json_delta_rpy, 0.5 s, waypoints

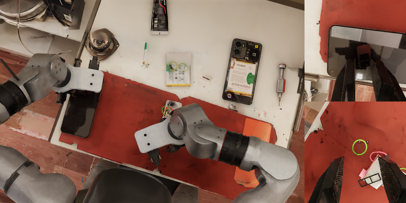R 188 -14 42, -19 21 -96, 79 61 -2, 41. L 245 209 29, 4 -27 -96, -98 -18 1, 17. Camera 101 -11 932, 18 6 -98, 30 -95 0

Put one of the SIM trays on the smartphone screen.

{"right": {"position": {"x": -2.3, "y": 3.2, "z": -7.3}, "rotation": {"roll": -0.3, "pitch": -0.1, "yaw": 1.4}, "grip": 0.37}, "left": {"position": {"x": -0.8, "y": 1.5, "z": -1.0}, "rotation": {"roll": 0.2, "pitch": 0.2, "yaw": 0.2}, "grip": 0.36}}
